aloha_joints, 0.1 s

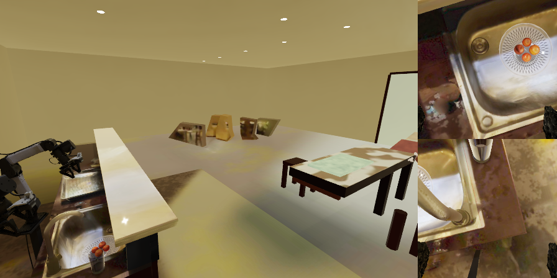R joints -15 77 98 -82 -7 -16, 283 -280 308, 50 0 -87, 4 -100 2, 94. L joints 12 77 98 -83 7 12, 278 270 305, 47 -3 -88, -4 -100 1, 94. Camera 849 -1144 848, 23 94 -24, 97 -24 0
[0.206, 1.341, 1.712, -1.456, 0.126, 0.203, 1.00, -0.267, 1.345, 1.709, -1.428, -0.131, -0.281, 1.00]

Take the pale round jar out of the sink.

[0.206, 1.341, 1.712, -1.456, 0.126, 0.203, 1.00, -0.384, 1.317, 1.525, -1.158, -0.351, -0.505, 1.00]
